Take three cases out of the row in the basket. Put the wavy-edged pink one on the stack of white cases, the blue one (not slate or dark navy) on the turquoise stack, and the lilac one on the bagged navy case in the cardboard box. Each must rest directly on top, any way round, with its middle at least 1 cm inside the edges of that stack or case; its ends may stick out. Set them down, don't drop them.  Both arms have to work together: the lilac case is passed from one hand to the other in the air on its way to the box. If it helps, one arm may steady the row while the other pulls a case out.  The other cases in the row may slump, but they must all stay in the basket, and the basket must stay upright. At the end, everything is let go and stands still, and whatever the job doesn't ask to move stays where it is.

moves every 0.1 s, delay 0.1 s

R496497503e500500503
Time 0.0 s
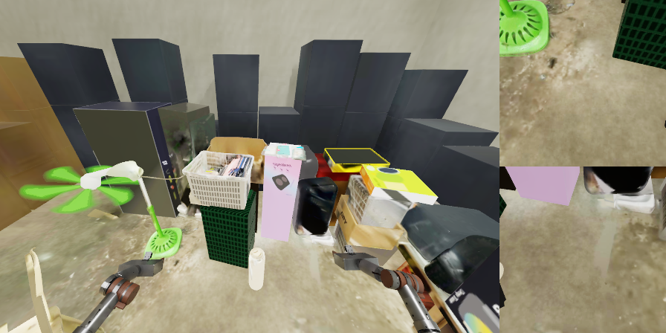C529 R616691382499566575600499502072e620648251 L384699377498570571600501502072e382648247 E500530

R484489510500499504500e499499511
R470478520501497508500e498499521
R456465529502496510500e498497531
R444453535503495512500e497494541
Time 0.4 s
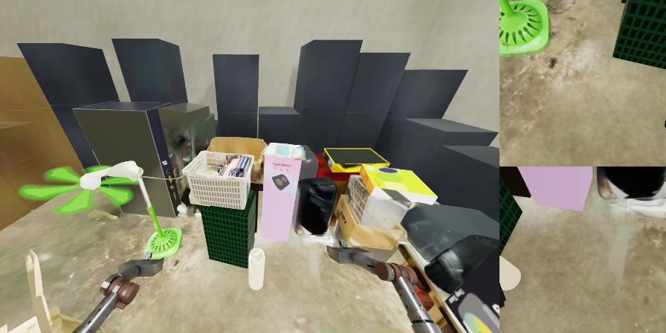C529 R604683389491565575599509505072e619647259 L385699377498570572600501502072e382648247 E500530

R436440537503493513500e496490549
R429429534502492513500e496485556
R426420530501491513500e496479561
R427415522500490512500e497472564
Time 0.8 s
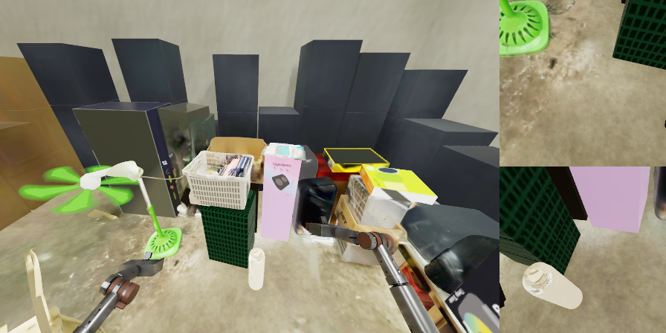C529 R574655403469560574594529516072e618641281 L384698377498570572600501502072e382648247 E500530

R430410513500490509500e497465565
R437409504499490506500e498458564
R445410496499491504500e499451562
R455413489499492501500e500445557
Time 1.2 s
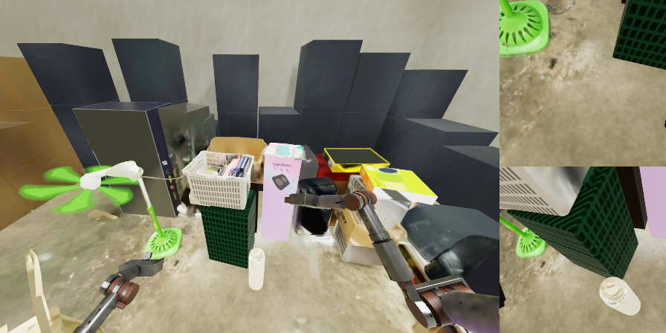C529 R546618405453557567587540527072e618624307 L384698377498570572600501502072e382648247 E500530

R465421482498494498500e501440552
R477428479498497496500e503437545
R489435477499499494500e504435538
R499443477500502492500e506435531
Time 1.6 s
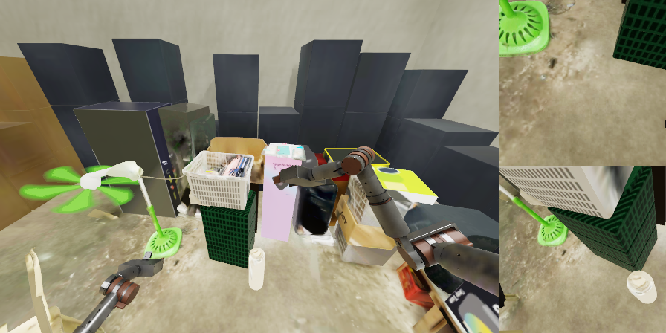C529 R535589395452563561588537530072e619598326 L384698377498570572600501502072e382648247 E500530

R507449479500504492500e507436524
R513454481501505492500e507439517
R518459483502507492500e507444512
R520465484501508493500e507449507
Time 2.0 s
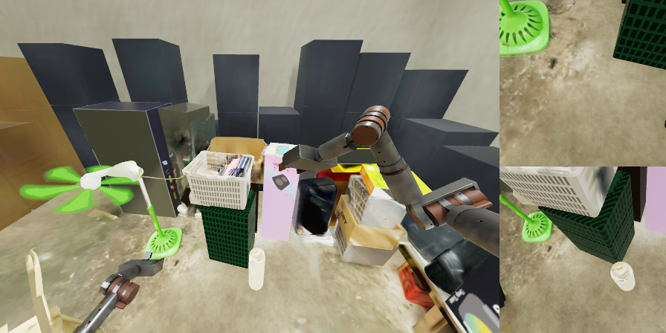C529 R540570387466568565594527521072e622574335 L384698377498570572600501502072e382648247 E500530

R519470487501508494500e506457504
R517475490502507495500e505466501
R513483492502504497500e505476500
R509490496501502498500e504487499
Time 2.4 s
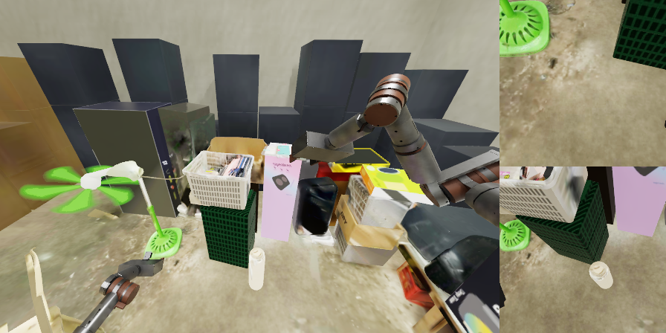C529 R547560382477569569597520512072e624559336 L384698377498570572600501502072e382648247 E500530

R504496498e501494500
hold
hold
hold
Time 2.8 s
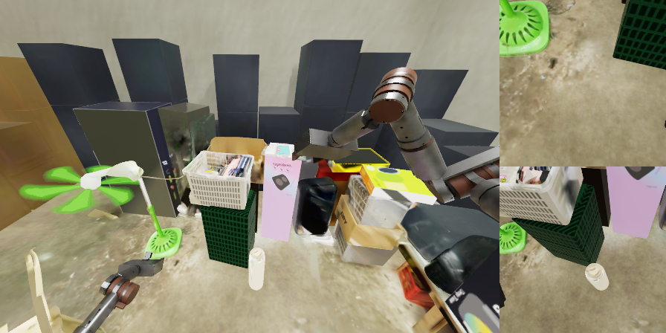C529 R548559382478569569598519512072e624556336 L384698377498570572600501502072e382648249 E500530

hold
L503495506500500498500e498500505
L512481521502499494500e493499519
L524461540504499489500e487496537
L534441553504499485500e482491554
L540424559503500482500e477483567
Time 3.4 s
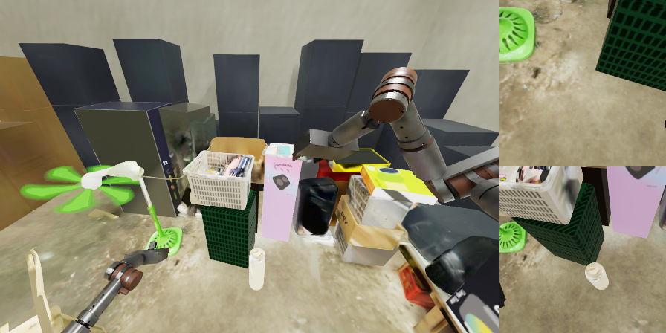C529 R548559382478569569598519512072e624556336 L394684391507567574599484505072e377645263 E500530

L545410558502501481500e473473576
L543402549500501482500e471462578
L539399537498502484500e470451576
L530401523495501487500e469440571
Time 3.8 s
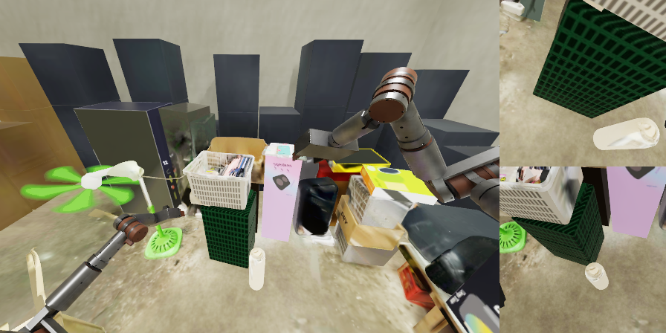C529 R548559382478569569598519512072e624556336 L413644412527564572590456504072e365629293 E500530

L520408510493499491500e469433562
L509418500492498495500e470431550
L499428492492496497500e472431538
L491441488493494499500e475438525
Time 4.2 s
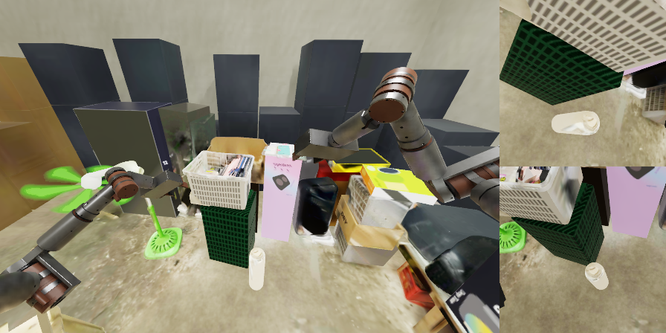C529 R548559382478569569598519512072e624556336 L418609412532570564584448515072e353603315 E500530

L488454487494495500500e479448516
L488467489495495500500e485461509
L492482493497497501500e492477504
L497493498e497492501
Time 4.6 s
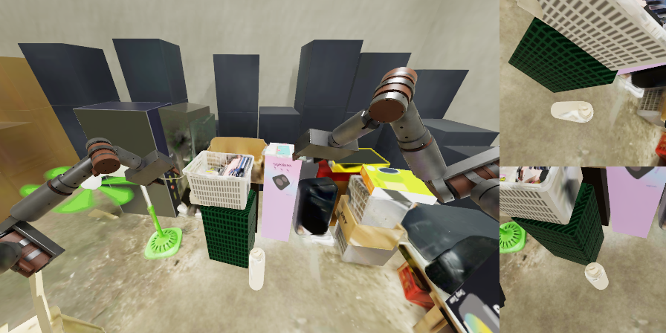C529 R548559382478569569598519512072e624556336 L414594407527575561583450525072e346586321 E500530

L499498500
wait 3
B504502499
B509505498
B513507497
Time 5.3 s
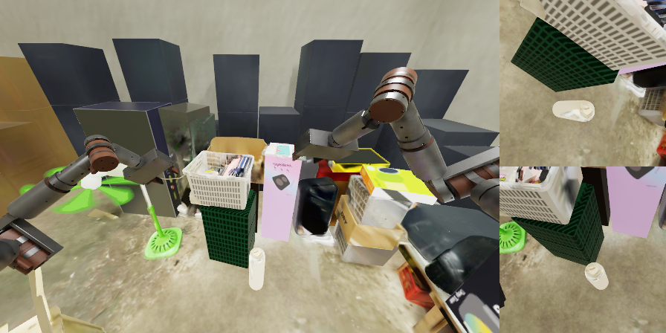C529 R548559382478569569598519512072e624556337 L414594407527575560583450525072e345584323 E500530

B516509496
B517509495
B517509495
B517509495
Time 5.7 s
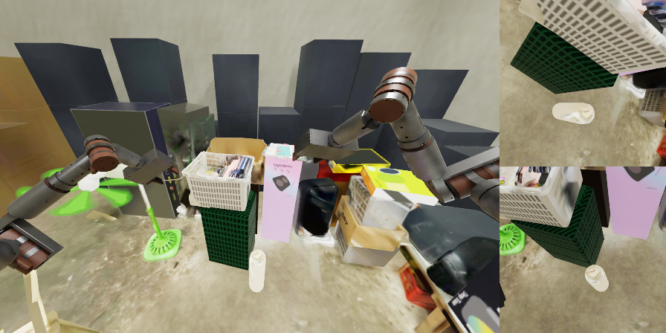C529 R547565384479569569598519511072e622562337 L412600410528575560583450524072e343590325 E500530

B517509495
B517509495
B517509495
B517509495
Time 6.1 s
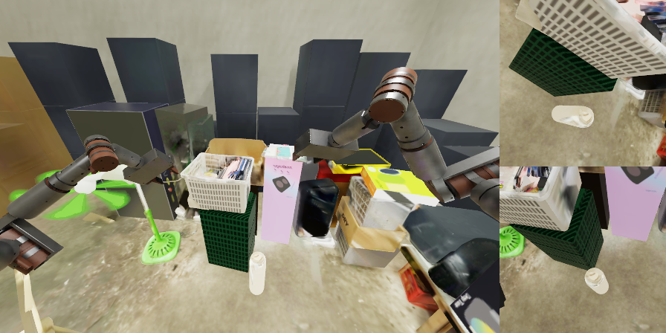C529 R547567385479569569598519511072e623564339 L413602412528575560583450524072e344592327 E500530

B517509495
B517509495
B517509495
B518510495
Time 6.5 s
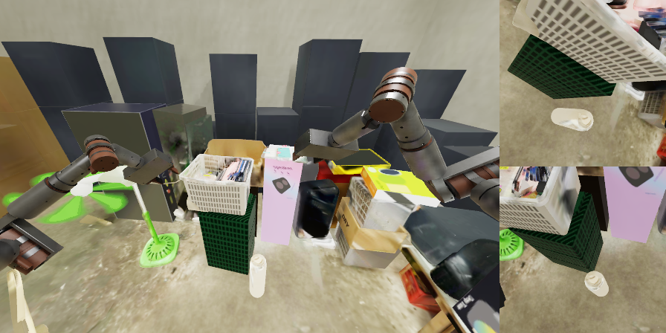C529 R550565382479569569598519512072e626562337 L415600407527575560583450525072e347589322 E500530

B518510495
B518510495
B518509495
B517509495
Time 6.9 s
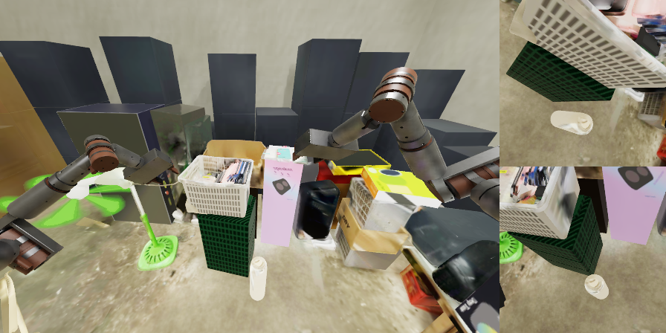C530 R547567382479569569598519512072e623564337 L412602407527575560583450525072e344591322 E500530

B517509496
B517509495
B517509495
B517509495
